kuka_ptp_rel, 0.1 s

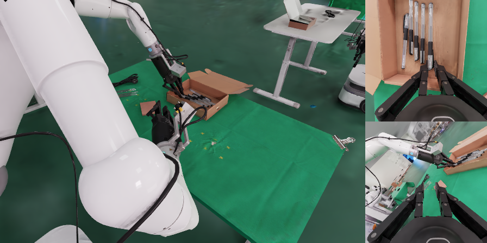R joints 20 -36 -47 61 13 -72 -25, 306 -130 192, 65 76 -9, 49 -50 -72, 26. L joints -106 84 95 -22 75 48 -10, 595 41 26, 30 -33 -89, -95 -4 -30, 14. Camera -136 -627 663, 58 52 -63, 67 -74 0

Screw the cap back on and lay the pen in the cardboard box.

R: GRIP(26.5)
L: PTP_REL {A1 -0.04, A2 -0.01, A3 0.07, A4 -0.19, A5 0.15, A6 -0.09, A7 -0.29}
L: GRIP(26.4)
